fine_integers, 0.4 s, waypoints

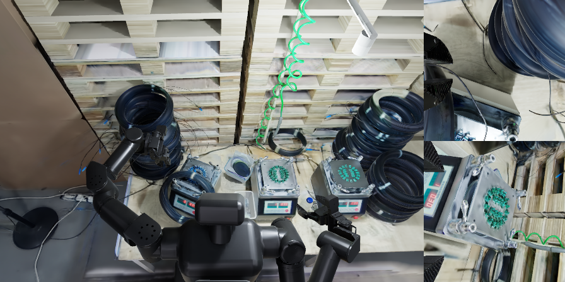R 264 -439 331, 75 31 -58, 37 -93 -2, 105. L 469 274 339, 8 -3 -100, -10 -99 2, 20. Camera -197 29 1518, 57 -1 -82, -1 -100 0
26400,-43858,33053,-25869,-4911,-13356,10520,46910,27372,33915,31095,-1537,1230,2039

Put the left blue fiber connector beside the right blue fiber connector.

26400,-43858,33053,-25869,-4911,-13356,10520,49659,23362,35497,31282,-516,1030,1974
